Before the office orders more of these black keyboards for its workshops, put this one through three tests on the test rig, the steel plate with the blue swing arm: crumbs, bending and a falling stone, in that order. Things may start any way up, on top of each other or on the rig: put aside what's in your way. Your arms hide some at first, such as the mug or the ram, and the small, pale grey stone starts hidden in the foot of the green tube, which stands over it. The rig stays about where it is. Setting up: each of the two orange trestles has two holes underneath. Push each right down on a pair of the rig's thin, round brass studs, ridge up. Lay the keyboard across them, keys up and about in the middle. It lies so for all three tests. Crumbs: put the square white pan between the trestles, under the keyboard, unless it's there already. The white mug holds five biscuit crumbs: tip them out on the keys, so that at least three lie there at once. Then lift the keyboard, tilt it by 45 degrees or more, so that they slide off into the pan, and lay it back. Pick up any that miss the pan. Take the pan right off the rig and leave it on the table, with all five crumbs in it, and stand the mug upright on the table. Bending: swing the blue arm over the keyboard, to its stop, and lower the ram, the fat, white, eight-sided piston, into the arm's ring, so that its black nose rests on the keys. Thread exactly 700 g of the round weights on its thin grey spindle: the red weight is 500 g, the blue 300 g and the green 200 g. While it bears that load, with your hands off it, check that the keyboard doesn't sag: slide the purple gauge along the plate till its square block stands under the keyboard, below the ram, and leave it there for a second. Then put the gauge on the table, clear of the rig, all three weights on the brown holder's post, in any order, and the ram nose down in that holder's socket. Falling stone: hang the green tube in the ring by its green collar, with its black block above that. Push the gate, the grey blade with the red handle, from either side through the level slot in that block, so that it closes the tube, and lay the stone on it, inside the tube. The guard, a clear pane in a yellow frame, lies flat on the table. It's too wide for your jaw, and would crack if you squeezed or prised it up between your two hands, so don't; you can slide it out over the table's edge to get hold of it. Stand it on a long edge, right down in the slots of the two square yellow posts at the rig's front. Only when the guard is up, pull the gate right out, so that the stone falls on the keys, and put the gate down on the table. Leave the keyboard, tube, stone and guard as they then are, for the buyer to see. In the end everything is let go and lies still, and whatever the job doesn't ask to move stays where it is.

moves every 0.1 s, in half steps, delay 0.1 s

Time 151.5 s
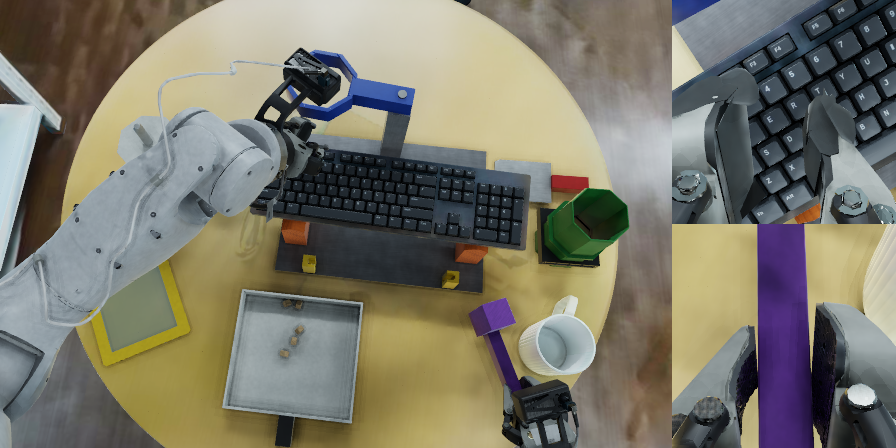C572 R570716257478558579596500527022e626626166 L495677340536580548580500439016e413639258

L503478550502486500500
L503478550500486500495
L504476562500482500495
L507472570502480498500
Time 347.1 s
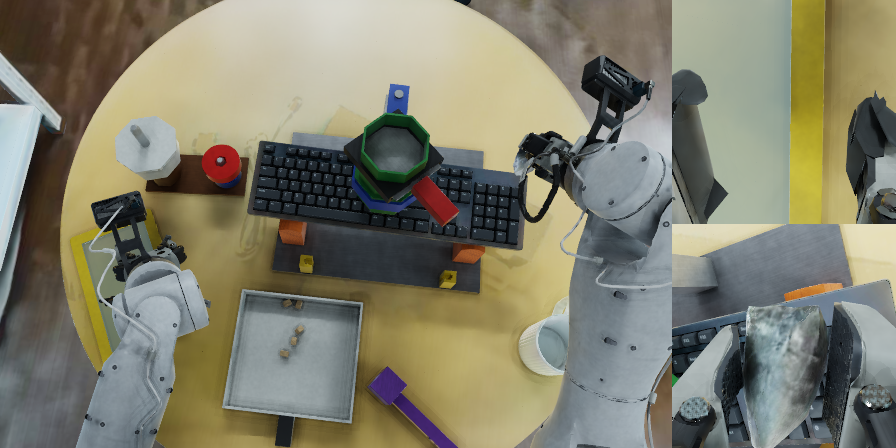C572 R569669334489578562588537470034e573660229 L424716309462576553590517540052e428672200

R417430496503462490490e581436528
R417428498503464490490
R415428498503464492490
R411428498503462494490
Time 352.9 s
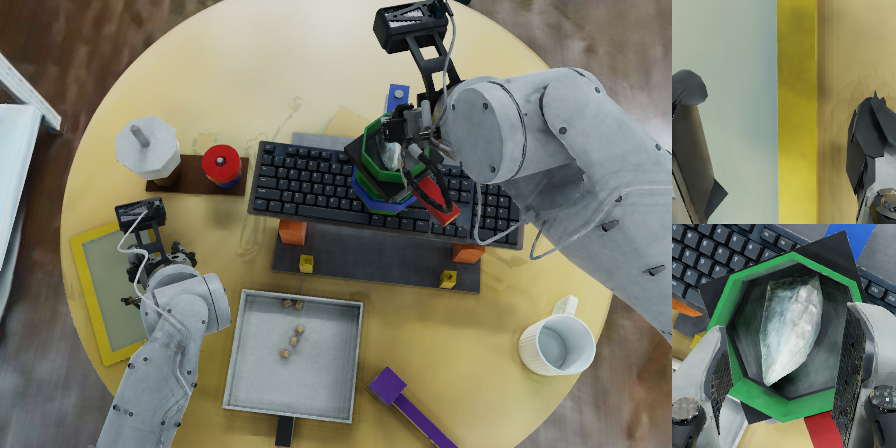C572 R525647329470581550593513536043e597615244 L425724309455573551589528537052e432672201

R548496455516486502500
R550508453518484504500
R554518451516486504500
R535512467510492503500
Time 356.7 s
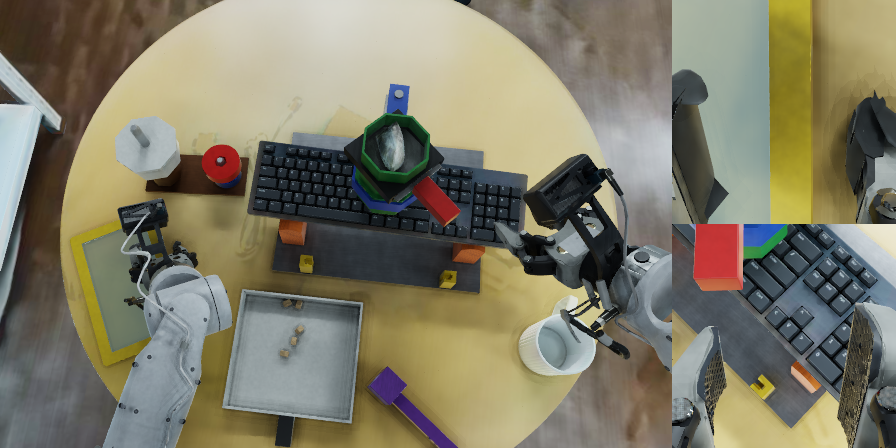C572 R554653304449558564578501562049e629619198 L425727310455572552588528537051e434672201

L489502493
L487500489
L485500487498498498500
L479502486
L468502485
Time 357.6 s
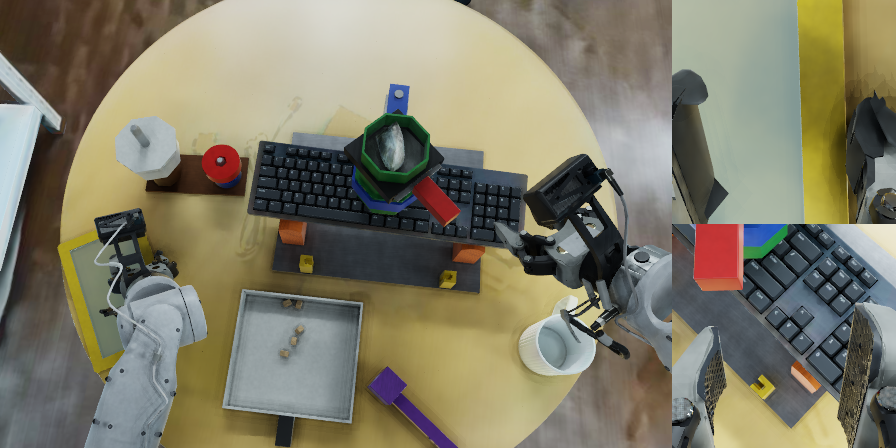C572 R554653304449558564578501562049e629619198 L416727306456573551589527537051e430671196

L464500483
L470502485
L475502488
L485500491
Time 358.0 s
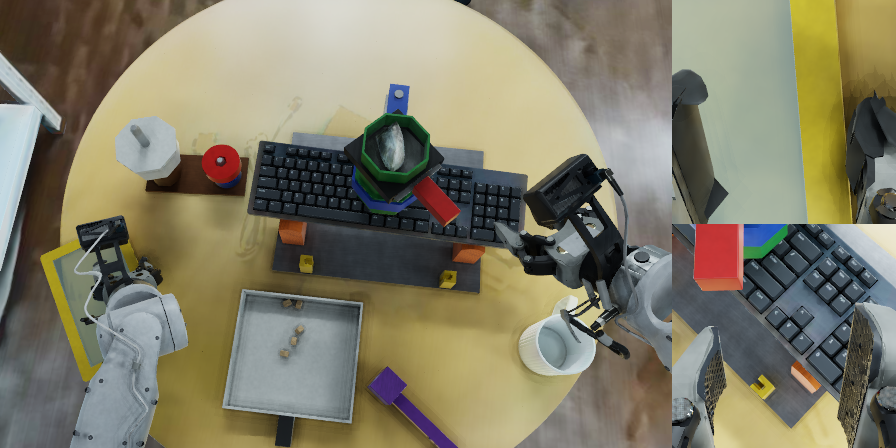C572 R554653304449558564578501562049e629619198 L410727303456573552589527537051e427671193

L487500493
L485500493
L483500492
L483500492
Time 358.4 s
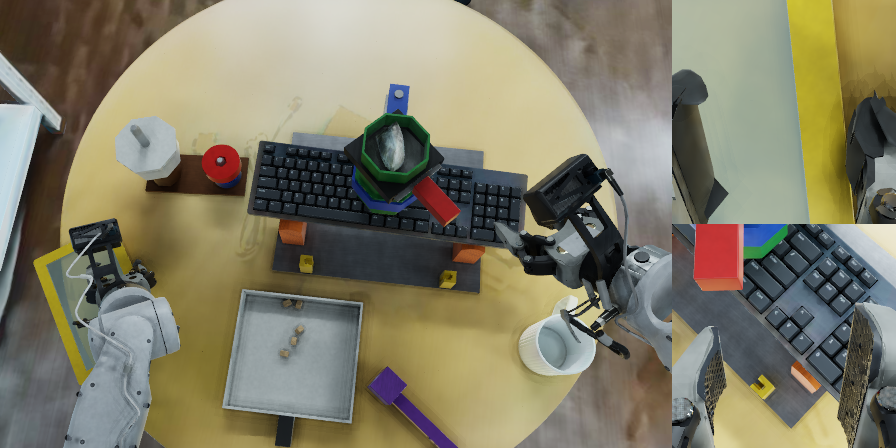C572 R554653304449558564578501562049e629619198 L408727302456573551589527537051e426670192

L483502492
L487500495
L494500497
hold
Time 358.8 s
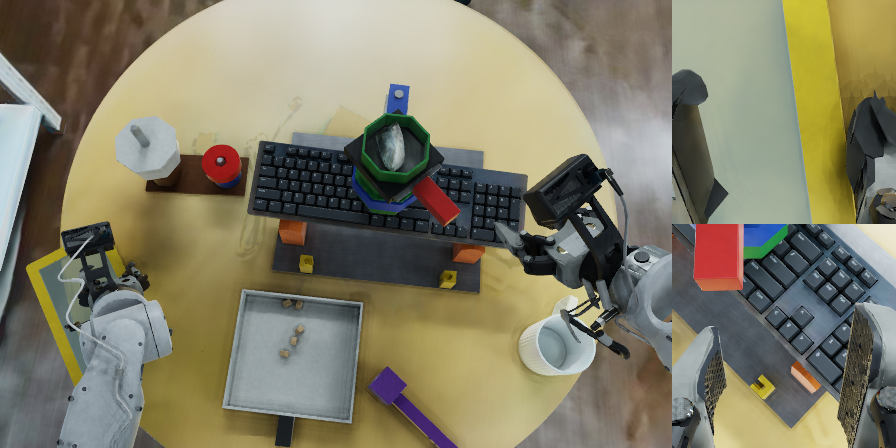C572 R554653304449558564578501562049e629619198 L406727301455573551588528538051e424670191

hold
L504476502
L509450505
L498438498509498491500
L487440485514496481500
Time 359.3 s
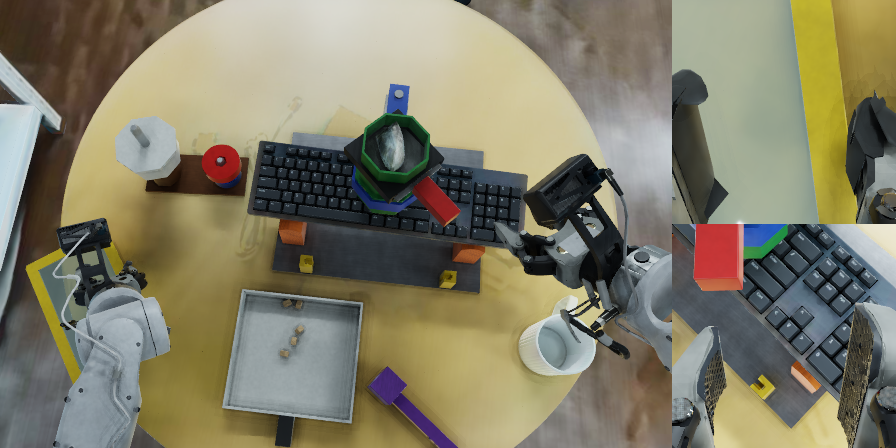C572 R554653304449558564578501562049e629619198 L407721301456574551589526538051e424669190

L467466465518492476500
L462486461520490474500
L459504452519488470494
L459504454521488470494
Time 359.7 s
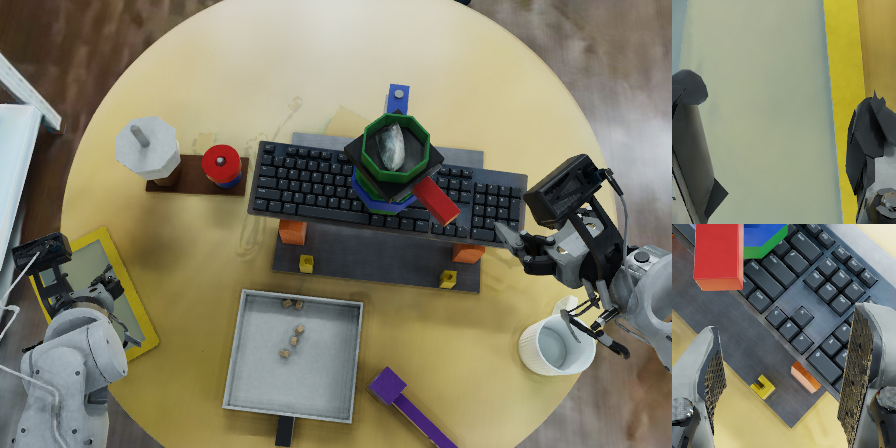C572 R554653304449558564578501562049e629619198 L402715295468574559590503544051e424667179

L457504450519486472494
L457506452519486472500
L457506454519488470500
L457508452519488470500
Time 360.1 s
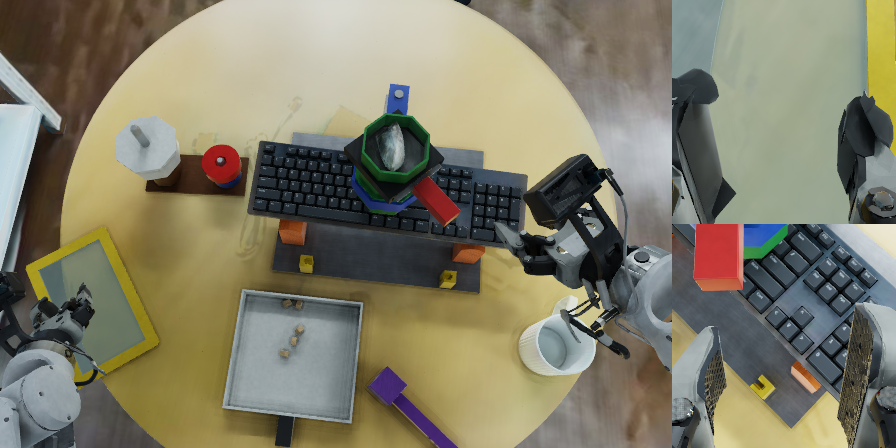C572 R554653304449558564578501562049e629619198 L395716287480570569584476549044e429663168

L455506452519488470500
L457508452517488470500
L455508452517488472494
L459510454519488470494
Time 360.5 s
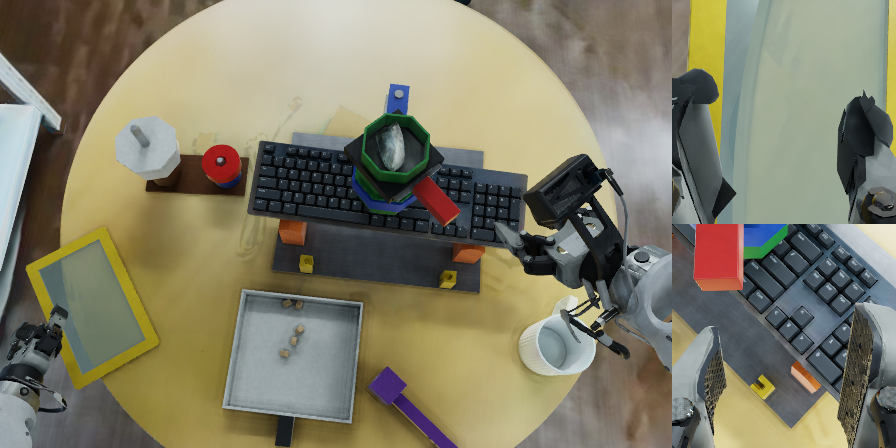C572 R554653304449558564578501562049e629619198 L387716278491561579571448548042e432660163

L462512457519486470495
L466514461519486470500
L473516468519488470500
L475520472519490468500
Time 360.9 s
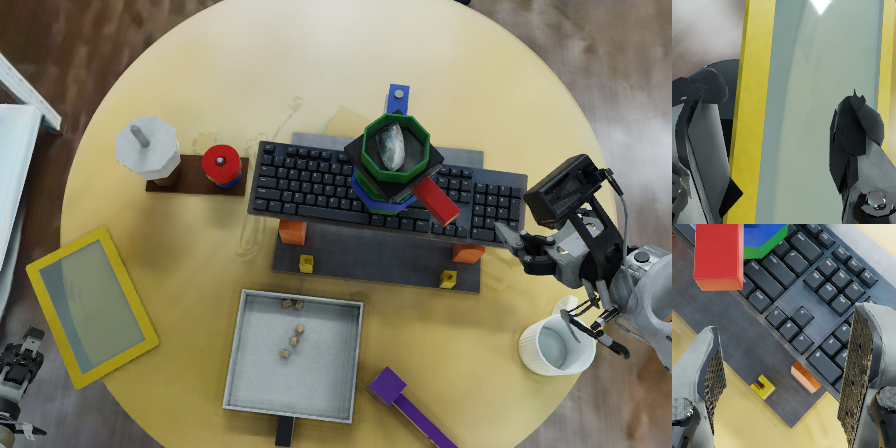C572 R554653304449558564578501562049e629619198 L381718271496550587553427544038e433659162

L482522482519490468500
L485524485519488470500
L493524493519488470500
L496528496519490468500
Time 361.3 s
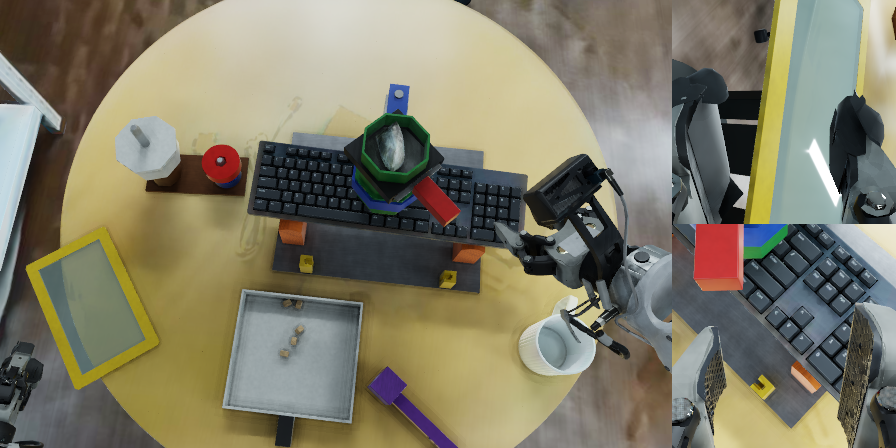C572 R554653304449558564578501562049e629619198 L379722268500539592534413536038e433661164

L498526502519492472500
L496524502516492476500
L498518502512492481500
L498510502507496489500
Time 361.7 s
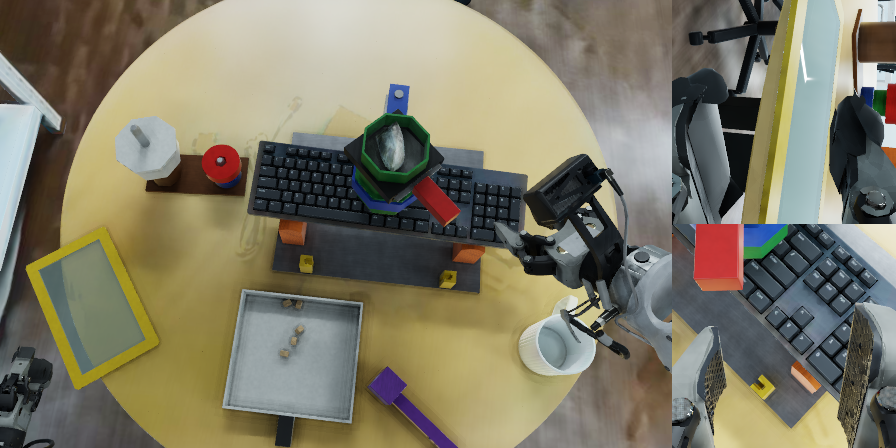C572 R554653304449558564578501562049e629619198 L378727267500526597513404526038e431664170

L500510502507496489500
L498510504511496485500
L500514502510496483500
L498512502511496485500
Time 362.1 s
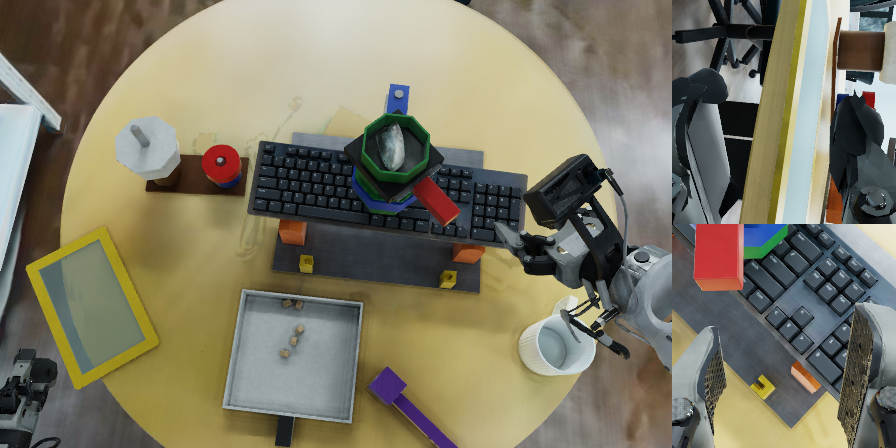C572 R554653304449558564578501562049e629619198 L379728267500521598505402521038e430665173

L500508502505496491500
L500504504
hold
hold
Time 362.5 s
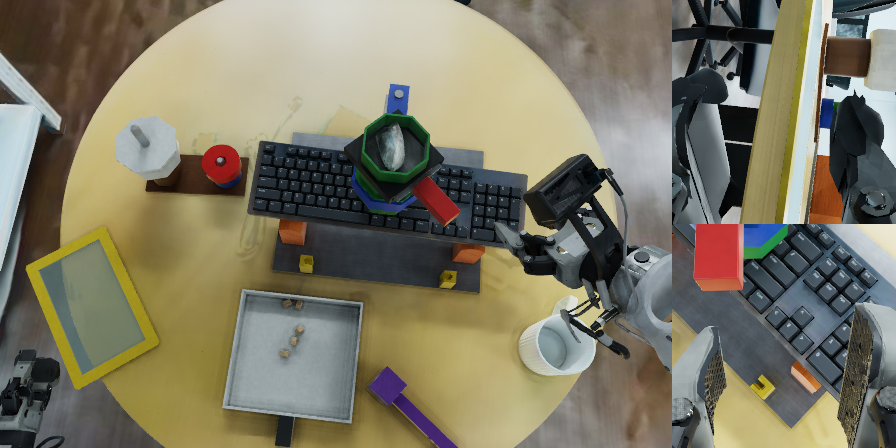C572 R554653304449558564578501562049e629619198 L378730267499518598500402518038e430666175

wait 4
L507500511
L516500523
L523498530
L525498530
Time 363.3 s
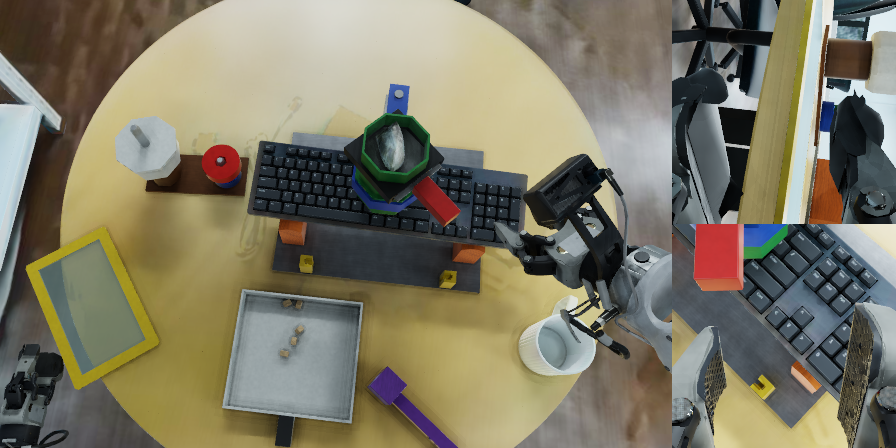C572 R554653304449558564578501562049e629619198 L380730270498518598500402518038e431667176

L516498517
L513500515
L511502515
L514500517
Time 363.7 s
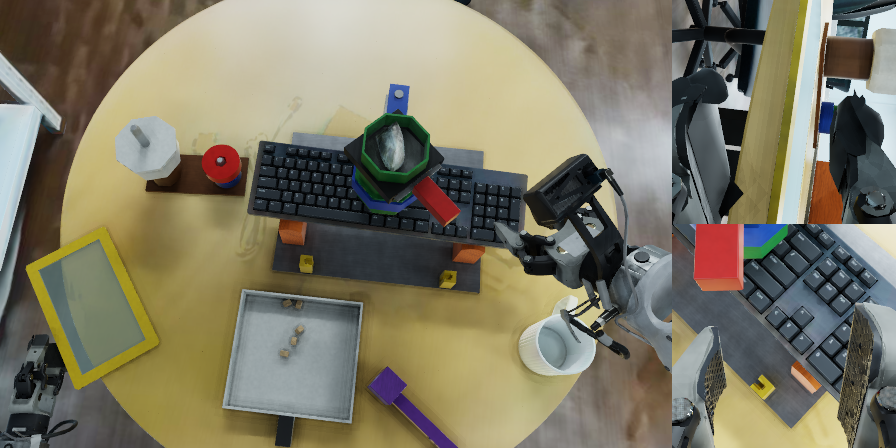C572 R554653304449558564578501562049e629619198 L383730274498518598500402518038e433667177

L509498511
L509500509
L511500511
L511500513
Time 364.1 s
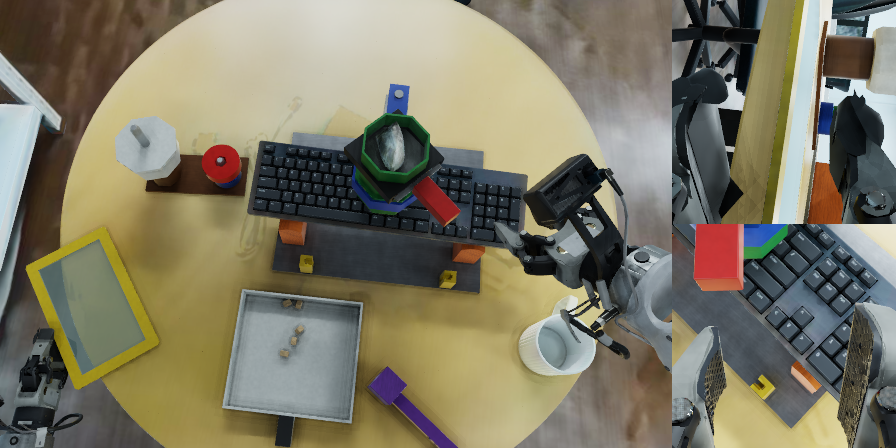C572 R554653304449558564578501562049e629619198 L385730276498518598500402518038e434668178

L511500513
L509500509
L507500505500502500463
L502500502500500500463
